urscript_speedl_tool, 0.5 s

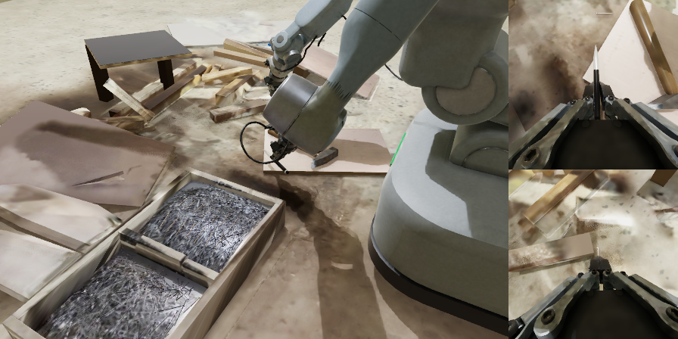R 60 670 1419, -15 85 51, 96 0 28, 1. L 59 691 1004, -25 85 47, 88 -1 47, 9. Camera 748, -1 59 81, 100 1 0

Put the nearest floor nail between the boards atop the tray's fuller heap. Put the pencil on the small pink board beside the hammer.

speedl(in_tool([-0.078, -0.042, -0.078, 0.24, 0.00, -0.35]), a=5) # right
rq_move(255) # right
speedl(in_tool([0.072, 0.081, 0.045, -0.27, 0.00, 0.41]), a=5) # left
rq_move(255) # left
